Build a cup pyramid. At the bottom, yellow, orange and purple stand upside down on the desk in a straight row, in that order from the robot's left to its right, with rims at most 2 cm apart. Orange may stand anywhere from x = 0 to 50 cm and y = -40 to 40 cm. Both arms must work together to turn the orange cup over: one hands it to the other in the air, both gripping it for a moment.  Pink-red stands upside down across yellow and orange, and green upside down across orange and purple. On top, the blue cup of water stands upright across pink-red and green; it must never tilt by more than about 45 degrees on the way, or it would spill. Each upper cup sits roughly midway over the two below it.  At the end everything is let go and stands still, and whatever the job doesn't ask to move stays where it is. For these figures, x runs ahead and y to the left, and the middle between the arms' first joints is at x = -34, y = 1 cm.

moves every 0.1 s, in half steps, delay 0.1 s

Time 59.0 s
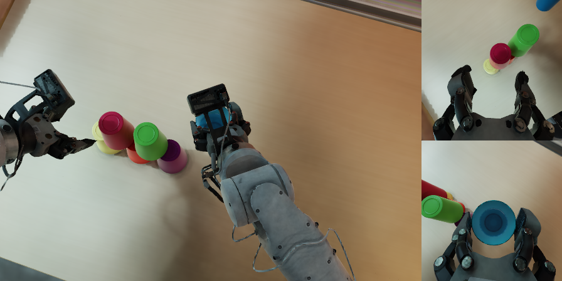C573 R495688322467559573591500541082e562666215 L431686312549573548567504426077e370639210

R419428522502470499490 L418502461505470496500
R413436509502470499490e458472545 L426500465503472497500
R410438501502472499490e456474539 L431500468503474497500
R407444490501472502490 L443500474504478499500
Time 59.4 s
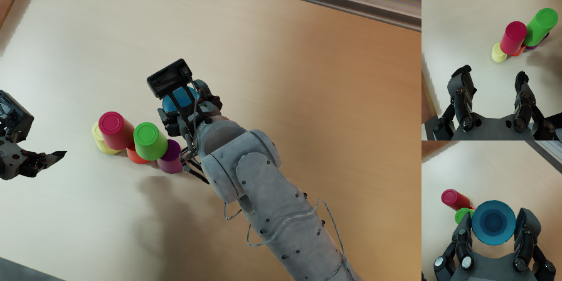C573 R480676324454559566582500557082e557660224 L418686306541570558579504439077e374641193

R407450484501470502490 L453502477504482499500
R409464479500472500490 L467500483502488499500
R416472479500474500490 L475502487502492499500
R430492478500480500490 L487500494
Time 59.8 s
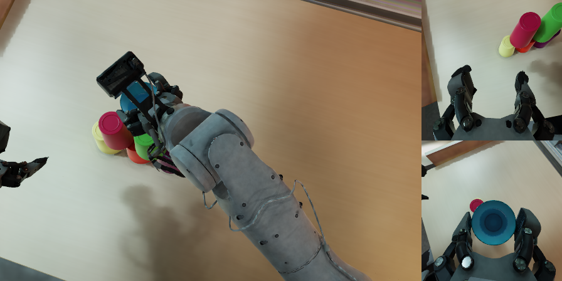C573 R460667319440559554567500574082e548655230 L409686302535568564586504449077e378641184

R446508482500484500490 L495502497
R467520488500490500490
R484522497
R496516499
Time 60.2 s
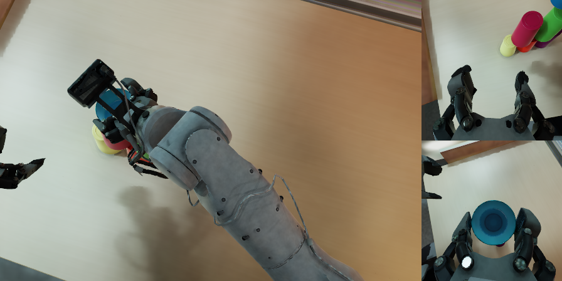C573 R453669317436559550561500579082e545653232 L409686302534568565586504449077e379641183

R497508497e507498502
Re508496504
hold
hold
